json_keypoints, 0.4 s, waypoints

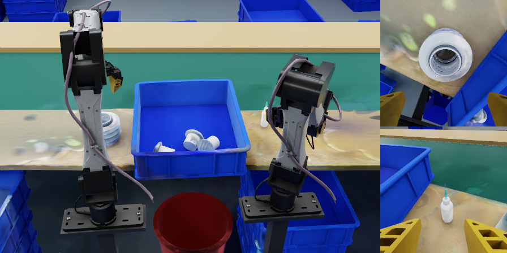R 316 -292 102, 89 32 -33, 32 -94 -6, 46. L 366 255 169, -1 0 -100, 44 -90 -1, 89. Camera -766 83 857, 80 -8 -59, -9 -100 0
{"right": {"points": [209.9, -330.8, 141.2, 305.6, -260.5, 103.7, 327.1, -323.1, 99.7]}, "left": {"points": [366.7, 254.4, 288.9, 390.0, 205.9, 168.5, 341.8, 303.9, 169.3]}}

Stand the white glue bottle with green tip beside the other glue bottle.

{"right": {"points": [211.6, -334.8, 179.2, 309.0, -264.8, 146.2, 331.2, -326.5, 145.9]}, "left": {"points": [366.7, 254.3, 288.9, 390.1, 205.4, 168.5, 341.6, 304.0, 169.3]}}
